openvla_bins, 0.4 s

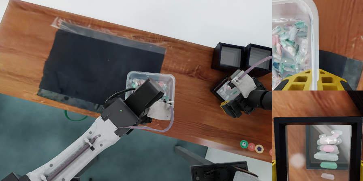R 349 19 675, -24 -8 97, 74 -66 13, 87. L 44 48 660, 35 -3 94, -8 99 7, 2. Camera 737, 0 -18 -98

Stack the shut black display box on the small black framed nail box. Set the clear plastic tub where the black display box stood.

128 129 130 126 130 129 223 130 133 131 127 128 130 0
